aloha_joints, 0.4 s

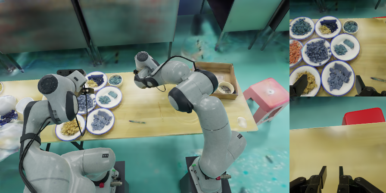R joints 36 35 -9 -99 -12 152 44, 679 30 132, 38 -1 -93, -7 -100 -2, 26. L joints 4 -65 5 -161 2 125 8, 349 361 409, 50 1 -87, -2 -100 -2, 87. Camera -200 35 1171, 55 -1 -84, -6 -100 -3
[0.071, -1.143, 0.091, -2.817, 0.037, 2.184, 0.136, 0.99, 0.629, 0.615, -0.151, -1.727, -0.207, 2.654, 0.762, 0.30]

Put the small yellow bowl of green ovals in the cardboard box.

[0.071, -1.143, 0.091, -2.817, 0.037, 2.184, 0.136, 1.00, 0.741, 0.792, -0.213, -1.509, -0.249, 2.637, 0.912, 0.30]
